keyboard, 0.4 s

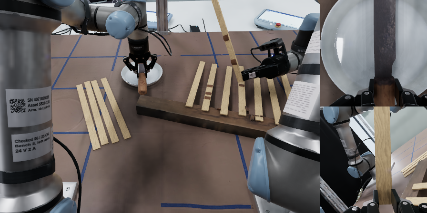R 257 452 569, -89 -6 -45, -39 61 69, 23. L -93 559 736, 0 100 -3, 100 0 8, 30. Camera 601, -2 71 70, 100 3 0

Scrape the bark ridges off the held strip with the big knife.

R> x23 L> d22 r73 s19 k2 q5 l6 x30
